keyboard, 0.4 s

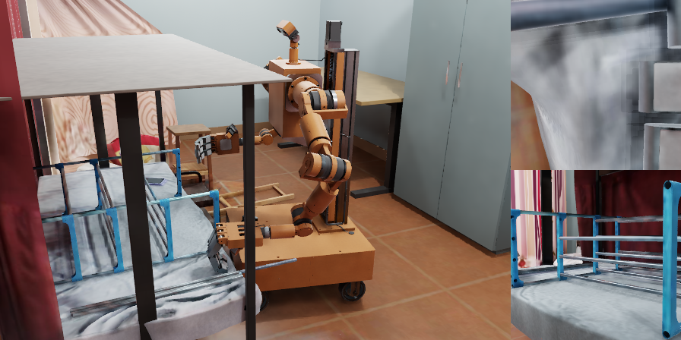R -180 747 2459, 23 -12 -97, 56 -80 23, 114, tips -131 -31 146, -225 -161 109, -204 -194 105, -174 -219 94. L -95 936 1618, 6 97 24, -57 23 -79, 35, tips -135 62 127, -130 103 125, -106 129 125, -86 155 103. Base. Camera 964, 0 34 94, 100 0 0

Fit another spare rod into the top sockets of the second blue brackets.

R> x1 L> d4 w2 x1 middle -1 1 0
